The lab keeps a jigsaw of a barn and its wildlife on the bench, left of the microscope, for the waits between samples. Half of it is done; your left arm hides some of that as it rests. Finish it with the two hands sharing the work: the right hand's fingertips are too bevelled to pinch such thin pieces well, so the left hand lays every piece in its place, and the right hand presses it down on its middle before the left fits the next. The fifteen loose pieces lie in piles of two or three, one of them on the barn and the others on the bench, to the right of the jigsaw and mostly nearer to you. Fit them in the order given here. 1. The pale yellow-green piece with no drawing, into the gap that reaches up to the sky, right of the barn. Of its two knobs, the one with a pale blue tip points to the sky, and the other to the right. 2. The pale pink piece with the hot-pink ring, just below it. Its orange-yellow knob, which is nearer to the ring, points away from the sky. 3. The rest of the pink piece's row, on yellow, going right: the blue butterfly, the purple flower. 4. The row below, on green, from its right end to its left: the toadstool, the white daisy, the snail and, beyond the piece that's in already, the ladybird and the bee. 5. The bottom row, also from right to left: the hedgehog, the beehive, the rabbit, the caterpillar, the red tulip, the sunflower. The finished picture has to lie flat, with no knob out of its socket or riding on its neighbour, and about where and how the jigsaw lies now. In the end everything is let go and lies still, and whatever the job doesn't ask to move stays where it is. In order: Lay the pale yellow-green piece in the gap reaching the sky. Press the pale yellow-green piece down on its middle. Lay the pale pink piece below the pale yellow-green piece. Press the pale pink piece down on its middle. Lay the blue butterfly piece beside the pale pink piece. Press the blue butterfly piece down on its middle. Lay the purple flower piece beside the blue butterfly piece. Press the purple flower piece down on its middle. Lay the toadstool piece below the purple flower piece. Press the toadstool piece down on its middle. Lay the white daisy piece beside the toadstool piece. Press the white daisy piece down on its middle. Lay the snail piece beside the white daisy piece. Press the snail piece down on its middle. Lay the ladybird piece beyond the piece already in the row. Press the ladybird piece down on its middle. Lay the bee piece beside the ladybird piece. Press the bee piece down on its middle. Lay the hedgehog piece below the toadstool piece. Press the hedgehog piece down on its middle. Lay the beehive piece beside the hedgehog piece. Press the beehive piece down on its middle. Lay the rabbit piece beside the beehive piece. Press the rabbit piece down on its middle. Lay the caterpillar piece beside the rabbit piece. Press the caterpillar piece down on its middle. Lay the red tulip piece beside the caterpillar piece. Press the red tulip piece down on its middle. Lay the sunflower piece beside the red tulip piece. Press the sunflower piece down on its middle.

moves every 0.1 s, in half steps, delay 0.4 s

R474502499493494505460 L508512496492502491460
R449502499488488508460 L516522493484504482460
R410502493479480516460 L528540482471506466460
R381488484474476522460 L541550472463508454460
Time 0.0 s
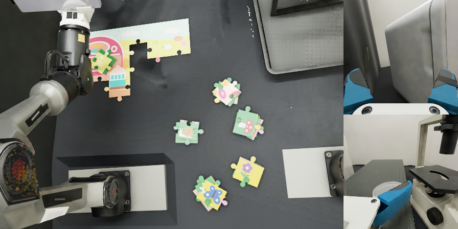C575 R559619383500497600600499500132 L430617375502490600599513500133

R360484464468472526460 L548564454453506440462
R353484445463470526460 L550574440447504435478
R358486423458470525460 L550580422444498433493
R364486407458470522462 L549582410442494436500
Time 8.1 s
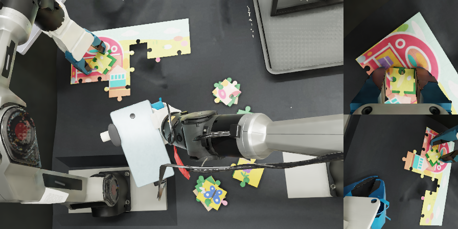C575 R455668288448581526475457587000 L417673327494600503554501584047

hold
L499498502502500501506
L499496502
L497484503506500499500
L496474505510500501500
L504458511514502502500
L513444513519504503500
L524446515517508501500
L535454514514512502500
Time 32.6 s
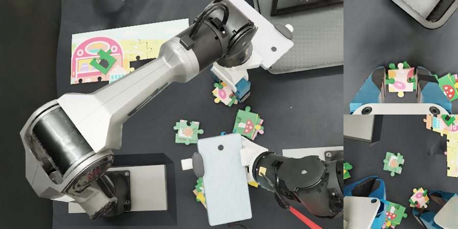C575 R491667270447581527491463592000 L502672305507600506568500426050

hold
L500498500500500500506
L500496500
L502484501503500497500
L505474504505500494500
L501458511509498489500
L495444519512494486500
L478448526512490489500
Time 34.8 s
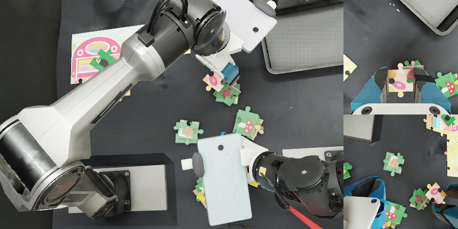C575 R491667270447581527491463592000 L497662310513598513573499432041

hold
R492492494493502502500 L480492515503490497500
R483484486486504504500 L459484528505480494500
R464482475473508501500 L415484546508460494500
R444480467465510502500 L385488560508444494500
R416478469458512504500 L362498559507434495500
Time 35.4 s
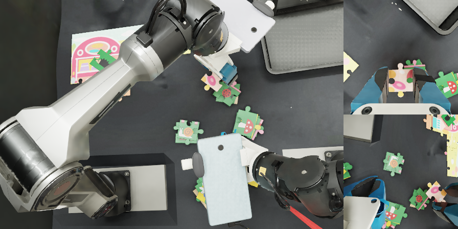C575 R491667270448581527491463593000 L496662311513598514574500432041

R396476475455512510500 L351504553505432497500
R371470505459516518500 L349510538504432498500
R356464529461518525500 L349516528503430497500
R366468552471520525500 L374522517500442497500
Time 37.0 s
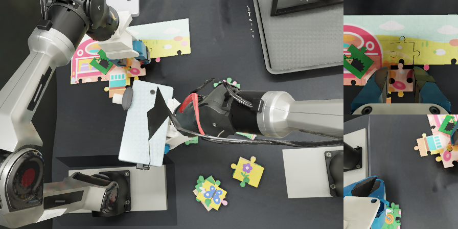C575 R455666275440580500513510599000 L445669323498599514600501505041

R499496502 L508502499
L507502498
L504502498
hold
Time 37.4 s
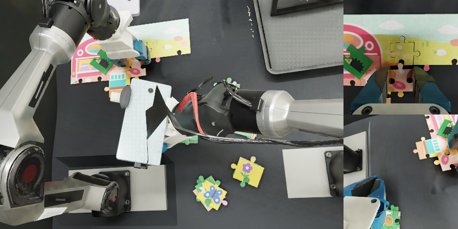C575 R454665276439579501513509599000 L445670323498599513600501505041

hold
hold
hold
L498504506
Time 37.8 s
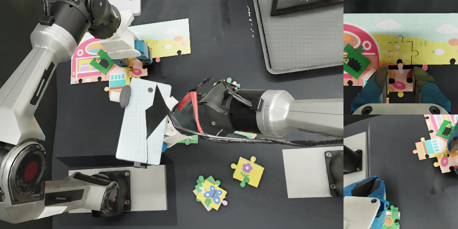C575 R454665276439579501513509599000 L446670323499599512600500505041

L497508510497498500500
L495510509
L498508506497500500500
L499506502
L500506500497500500500
L500504500
hold
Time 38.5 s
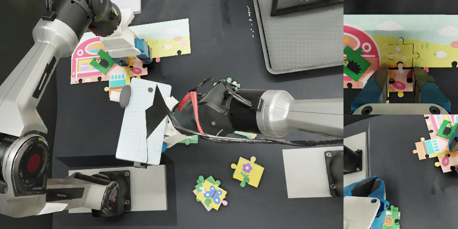C575 R454665276439579501514510599000 L445671324499599510600500506041

L499502502
hold
hold
hold
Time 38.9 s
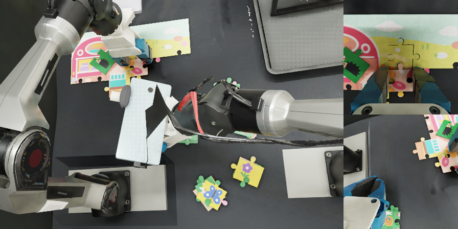C575 R454665276439579501514510599000 L446672324499600510600500506041

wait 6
L503494497504502501500
L505488497509502502500
L504490495506502502500
L504492501506502502500
L501498506503502500500
L499500504500500500500
L498502506
L498504506497500500500
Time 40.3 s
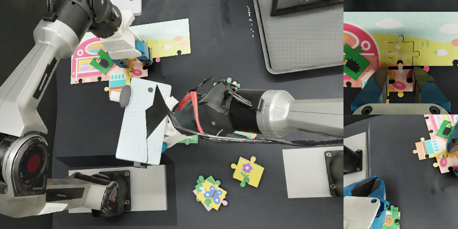C575 R454665276439579501514510599000 L446672323499600510600500506041

L497504503
hold
L499500502498500499500
hold
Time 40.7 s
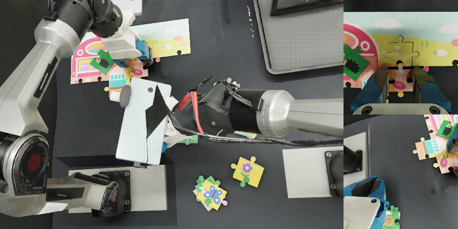C575 R454665276439579501514510599000 L446672323499600510600500506041

hold
L502500501
hold
hold
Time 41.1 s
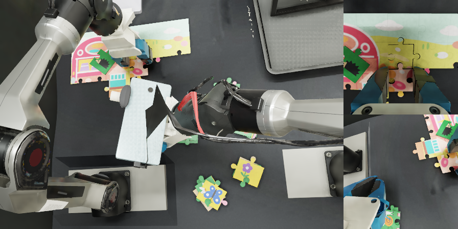C575 R454665276439579501514510599000 L446672324499600509600500506041

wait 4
L501494498504502501500
L503486497510504503500
L500488497510502503500
L500492497506502502500
L496500505502500501500
L498504506500498500500
L496504505497498500500
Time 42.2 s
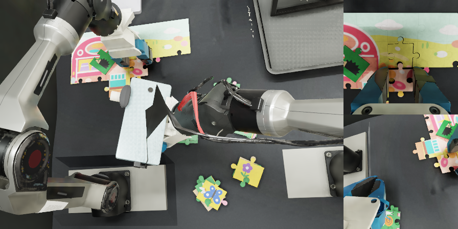C575 R454665276438579501514510599000 L446672323500600509600500505041

L496506505
L497504503
L496504502497498500500
L496502502
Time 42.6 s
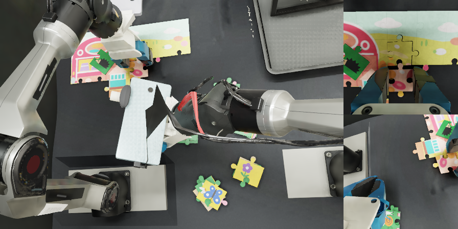C575 R454665276438579501514510599000 L446671323499600510600500505041

L496502502
hold
hold
hold
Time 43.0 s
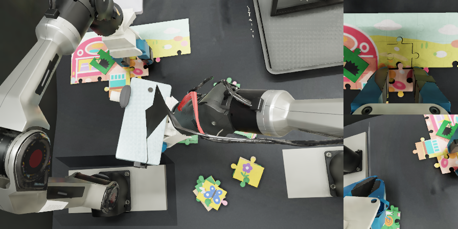C575 R454665276438579501514510599000 L446672324499600509600500505041

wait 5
L500500500498500499514
L500500500498500499507
hold
hold
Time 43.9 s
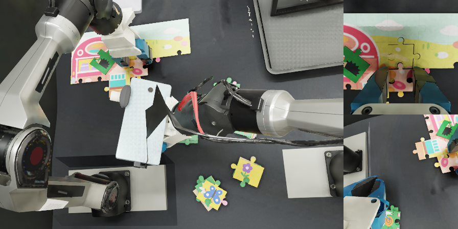C575 R454665276438579501514510599000 L445672324499600508600500506041

hold
hold
hold
L502496501503500500500
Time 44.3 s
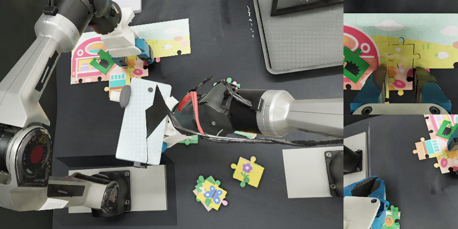C575 R454665276438579501514510599000 L445672324500600508600500506049

L500494503
L502486504506500499500
L501476506508500499500
L491462511514496496500
L480454517517492496500
L448452522518480494500
L420454524518470494500
L393460522517460496500
L380466519515454494500
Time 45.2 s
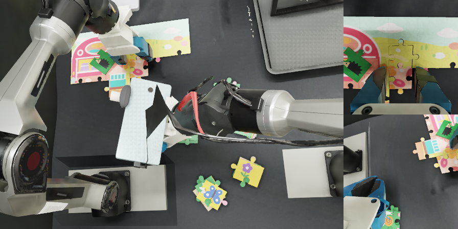C575 R454665276438579501514510599000 L445669325501599512600499507049

L372472513515452494500
L370474509515452494500
L382478504515456497500
L396480499514462499500
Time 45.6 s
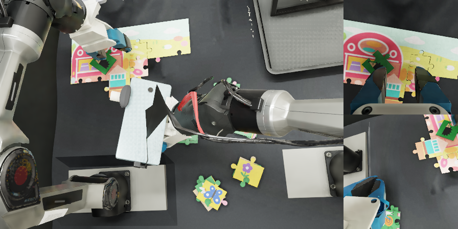C575 R454665276438579501514510599000 L432663328501598519597495524049

L422484500511472499500
L444490498508480499500
L471492504507488501500
L486490507506494502500
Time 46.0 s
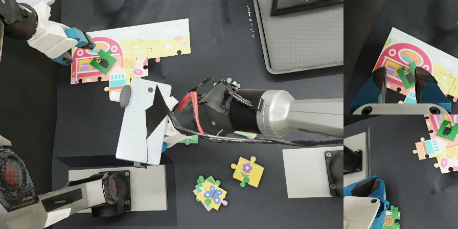C575 R454665276438579501514510599000 L411660327497597524587491549049

L495490509506498502500
L497490510506498502500
L497490510506498502500
L495490509506498502500
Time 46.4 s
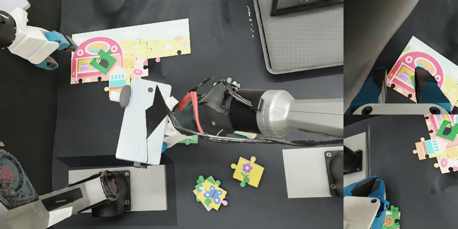C575 R454665276438579501514510599000 L402660326495597525581489558049

L496492507
L498496506
hold
hold
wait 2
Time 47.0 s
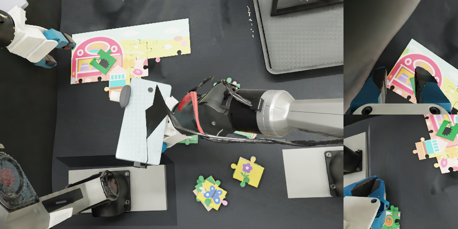C575 R454665276438579501514510599000 L402658327495596527580488558049

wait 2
R483492512498502499500
R464484525495502496500
R444478558495506491500
R438484584496510483500
R451494615498518477500
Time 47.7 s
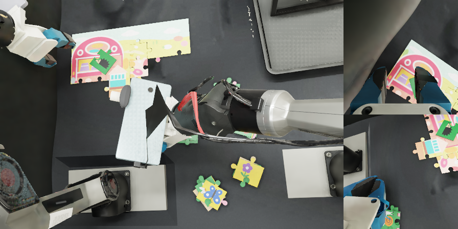C575 R454664276438579501514510599000 L402658327494596528580488559049

R464504634500524472500
R488520646501530467500
R507532651503534466500
R522550633501534467500
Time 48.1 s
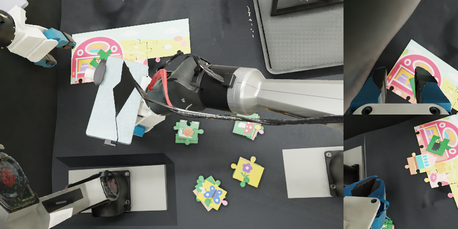C575 R443658286440580501518512598000 L402658327494596527580488558049

R530560614500532469500
R529564571499522473500
R525562539497512479500
R518556513497504485500
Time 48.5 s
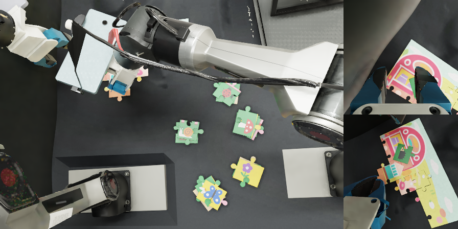C575 R439658310454588512535506593000 L402658327494596527580488558049

R513550503496500489500
R511546499498500490500
R511544499498500490500
R513542497498500490500
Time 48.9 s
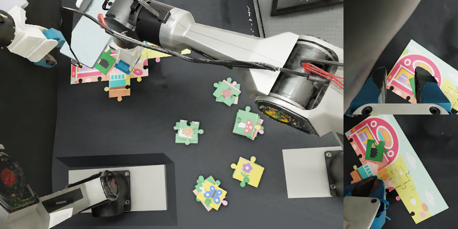C575 R443666322467593516547502588000 L402658327494596527580488558049

R513540497496500492500
R511536496498500493500
R511534496498500493500
R511530496498500493500
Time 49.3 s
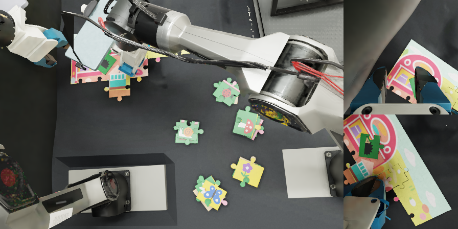C575 R444671322470594515548501588000 L402658327494596527580488558049

R508528496
R509528495
R511528496
R511528496
